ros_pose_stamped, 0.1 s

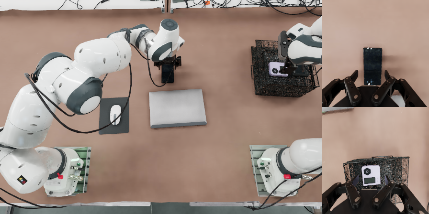R 459 -552 186, 9 0 -100, 98 -15 9, 88. L 523 4 45, 1 0 -100, -1 -100 0, 88. Camera -48 35 1022, 32 1 -95, -1 -100 -1
right_pose: {position: {x: 0.4592, y: -0.5523, z: 0.1856}, orientation: {x: 0.758, y: 0.651, z: 0.033, w: 0.029}}
right_gripper: {position: 0.0880}
left_pose: {position: {x: 0.5229, y: 0.0039, z: 0.0451}, orientation: {x: 1.000, y: -0.006, z: 0.004, w: 0.002}}
left_gripper: {position: 0.0880}

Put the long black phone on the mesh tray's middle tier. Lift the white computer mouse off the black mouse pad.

right_pose: {position: {x: 0.4641, y: -0.5146, z: 0.2180}, orientation: {x: 0.797, y: 0.602, z: 0.029, w: 0.037}}
left_pose: {position: {x: 0.4890, y: 0.0414, z: 0.0794}, orientation: {x: 1.000, y: -0.005, z: 0.000, w: -0.001}}
